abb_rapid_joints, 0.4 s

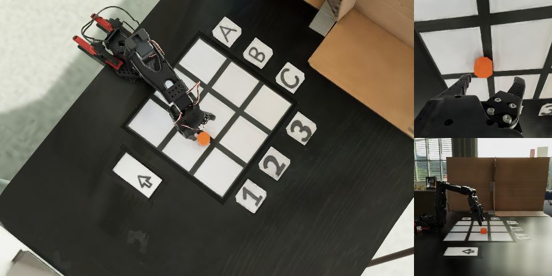R joints 17 7 9 59 100, 237 -60 48, 27 -6 -96, 14 99 -3, 55. Camera 432 -301 1360, -13 18 -98, 81 59 0
MoveAbsJ [16.6,7.0,8.6,59.0,100.4], vmax, fine, tool0;
g_MoveTo 55.4;

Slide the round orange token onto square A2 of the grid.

MoveAbsJ [16.8,19.4,0.8,59.2,100.6], vmax, fine, tool0;
g_MoveTo 56.1;
